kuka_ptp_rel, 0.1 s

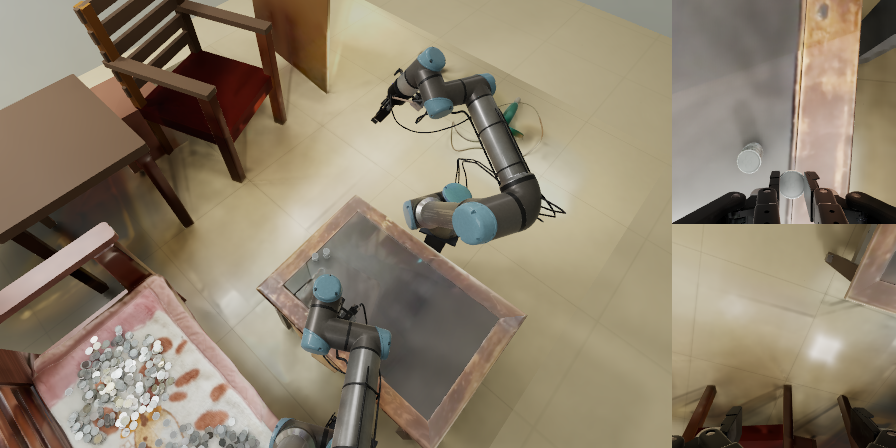R joints 46 -126 111 -96 -70 -42, 380 -533 428, 48 1 -88, -3 100 -1, 88. L joints 15 -102 127 -114 -90 -64, 221 156 168, 0 0 -100, 19 98 1, 23. Camera 51 436 1373, 23 -44 -87, -89 -46 0

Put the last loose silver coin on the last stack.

L: GRIP(0.0)
